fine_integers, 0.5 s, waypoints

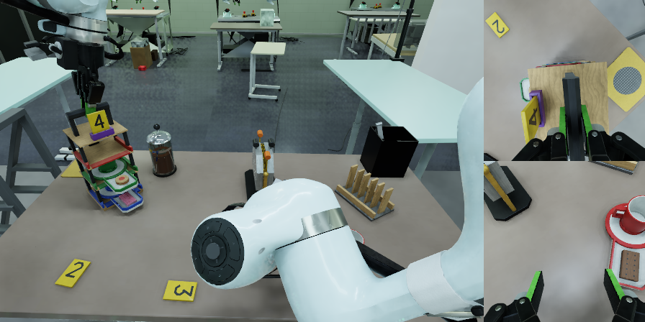R 299 -91 79, 62 -35 -70, -50 -87 -1, 78. L 550 396 271, -17 18 -97, 69 73 1, 19. Camera -94 1 563, 83 1 -57, 1 -100 1
29909,-9105,7877,26381,-7132,11076,7825,54965,39612,27099,-10724,-27011,-1517,1929

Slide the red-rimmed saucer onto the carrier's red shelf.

26341,-17477,6868,24483,-10385,10264,7821,54677,39327,26398,-10708,-26905,-1343,23
